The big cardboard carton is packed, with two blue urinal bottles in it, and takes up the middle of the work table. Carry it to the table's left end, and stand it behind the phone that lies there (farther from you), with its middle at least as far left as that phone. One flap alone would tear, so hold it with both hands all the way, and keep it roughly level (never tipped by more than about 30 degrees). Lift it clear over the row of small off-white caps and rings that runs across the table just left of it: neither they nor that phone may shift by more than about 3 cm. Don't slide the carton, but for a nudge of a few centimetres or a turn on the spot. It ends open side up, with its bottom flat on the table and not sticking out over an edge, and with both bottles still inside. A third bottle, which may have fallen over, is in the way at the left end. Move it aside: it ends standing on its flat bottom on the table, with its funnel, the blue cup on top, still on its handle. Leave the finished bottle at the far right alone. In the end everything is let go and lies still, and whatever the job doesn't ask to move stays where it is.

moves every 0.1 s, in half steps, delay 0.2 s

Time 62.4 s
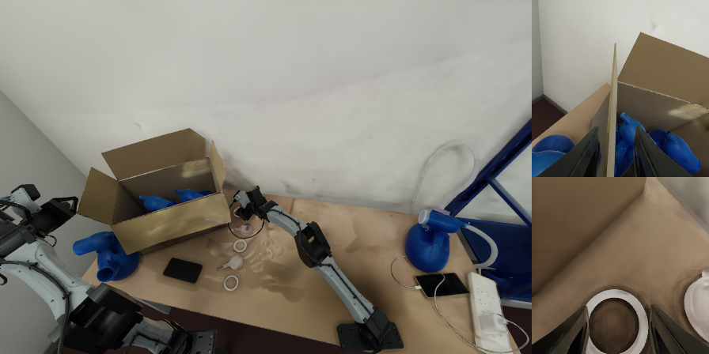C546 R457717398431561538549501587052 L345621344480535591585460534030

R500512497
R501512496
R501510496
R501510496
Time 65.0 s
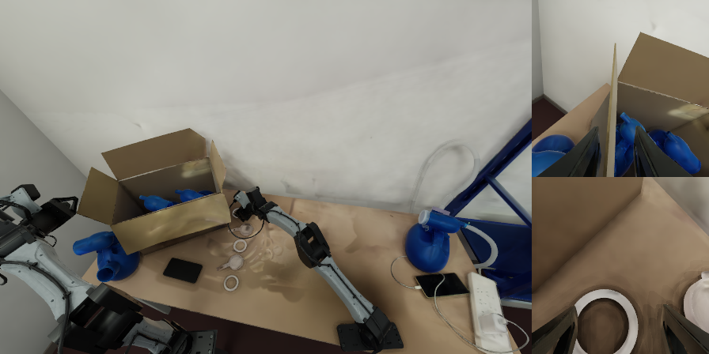C546 R457718399431560540550501586070 L345621344480535591585460534030

R497524483494498494500
R498526482494498494500
R500526483494498494500
R500526483494498494500
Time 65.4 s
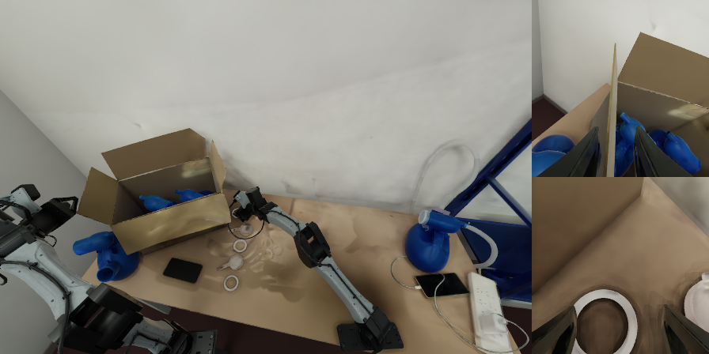C546 R456718399430559540550501586071 L345621344480535591585460534030

R501526482493498493500
R504526482491498492500
R504526482491498492500
R504526482491498492500
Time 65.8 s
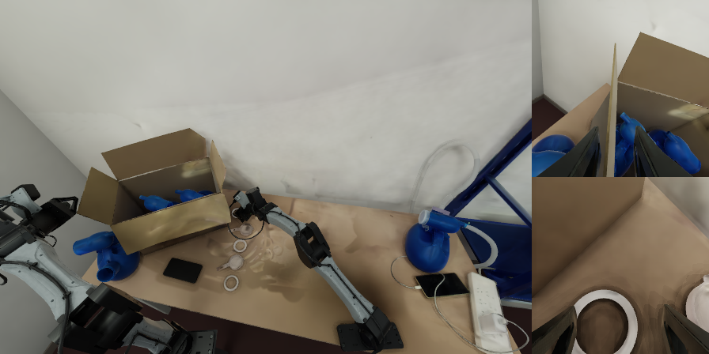C546 R456718400429558541550501586071 L345621344480535591585460534030

R503524483493498493500
R504524484493498493500
R504524484493498493500
R504524484493498493500
R504524484493498493500
R504524484493498493500
R504522484493498493500
R504524484493498493500
R504524484493498493500
R504524484493498493500
R507524484493496493500
R513524484493494493500
R524524484494490492500
R537522485494486492500
R548522488494482492500
R558522495494482492500
R562522496496480493500
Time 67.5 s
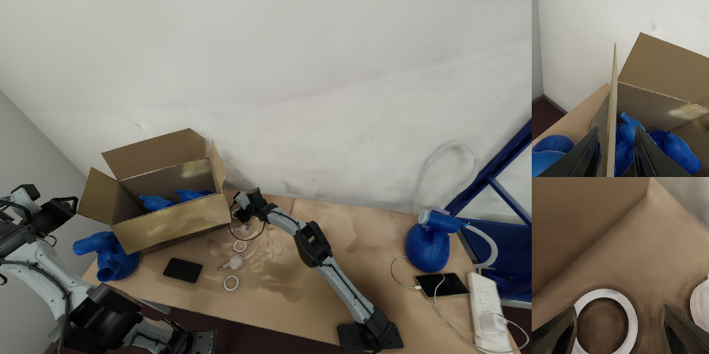C546 R456718397428558538547501588071 L345621344480535591585460534030

R569522503497482492500
R574520510497484492500
R577520513498486490500
R571518516498490490500
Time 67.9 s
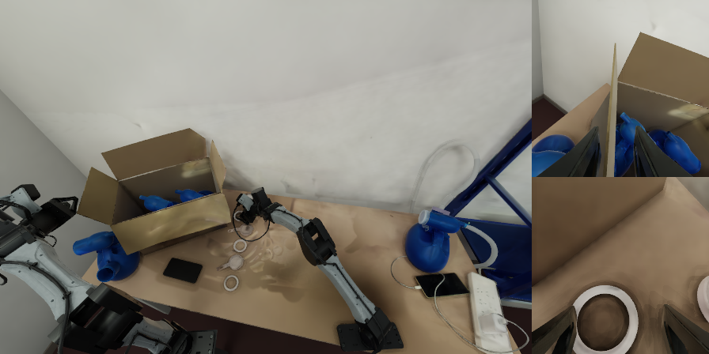C546 R460718394424558529537503593071 L345621344480535591585460534030

R567518517498494490500
R557518519500498489500
R551518519500502489500
R547516521500504489500
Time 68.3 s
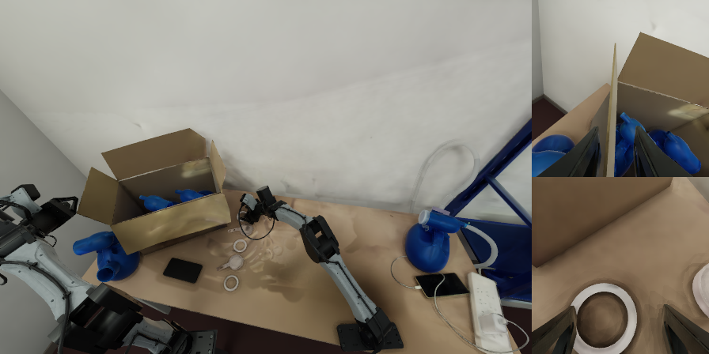C546 R464719394421557522530503595071 L345621344480535591585460534030

R546518522500506489500
R546518522498506490500
R546516522498508490500
R546518522498508490500
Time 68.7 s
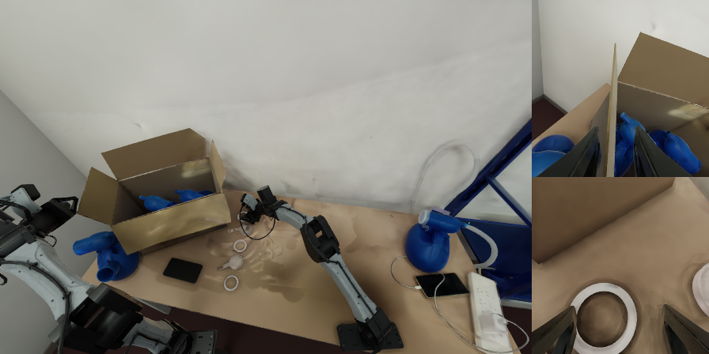C546 R465719393421557521528503596071 L345621344480535591585460534030

R546518522498508490500
R544518523498508490500
R543518522498508490500
R543518522498508490500
R543518522498508490500
R544518523498508490500
R544518523498508490500
R544518523498508490500
R500500500500500500500
hold
R504500504
R509500508
R509500508
R509502508
R509502508
R509500508
R509500508
R510502507
R511502505
R514502503500502500490
R518502498500500500490
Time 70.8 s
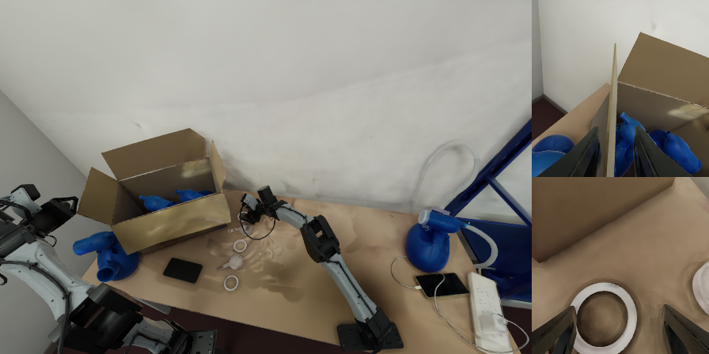C546 R465719393421557521528503596071 L345621344480535591585460534030

R523502500500502497487
R530502504501504496492
R534502508501504496488
R537502511501504496492
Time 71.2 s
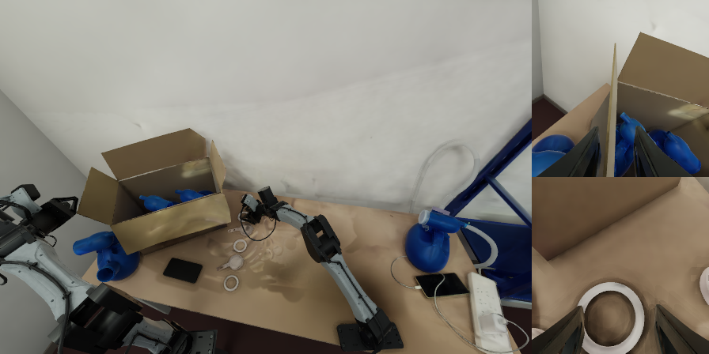C546 R465719391420556519526504596057 L345621344480535591585460534030

R536504515503504497493
R534504516504504496500
R530504515504506496500
R524502515503506494500
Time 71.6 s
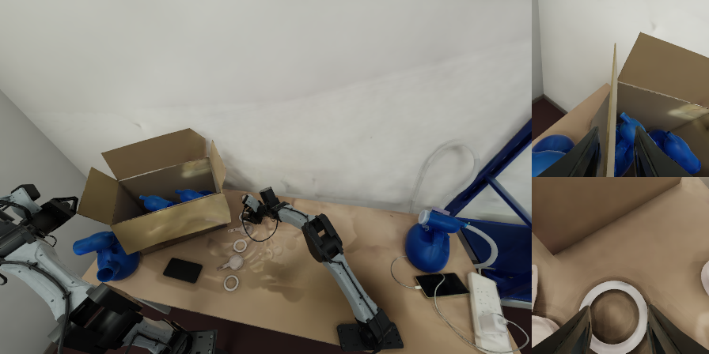C546 R467719390419556519526505596046 L345621344480535591585460534030

R523502517503506494500
R523500517503506494500
R523500517503506494500
R521500515503506494500
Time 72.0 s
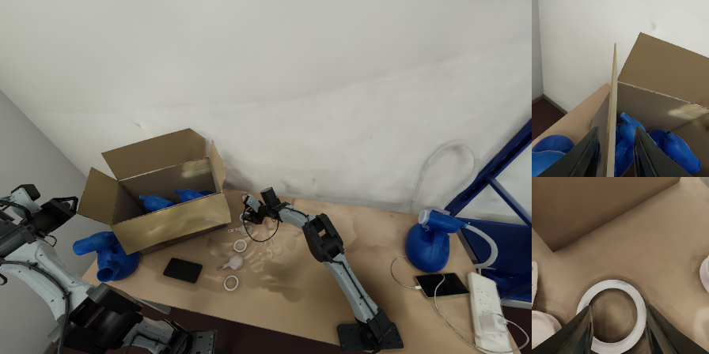C546 R467719390419556519526505596045 L345621344480535591585460534030

R521500515503506494500
R521500515503506494500
R521500515503506494500
R519502515503506494500
R514500514503504497500
R510500513
R510500513
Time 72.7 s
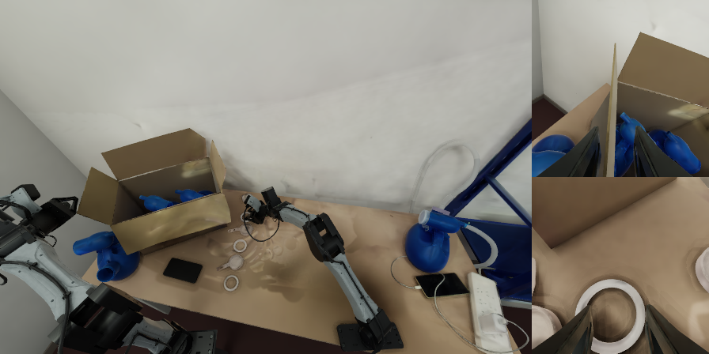C546 R469719391420557519526505596045 L345621344480535591585460534030

R510500513
R510500513
R510500513
R510500513
R510500513
R510500513
R510500513
R510500513
R510494513
R510486513
R509468511
R507450510
R509434520504506501500
R507422530507508504500
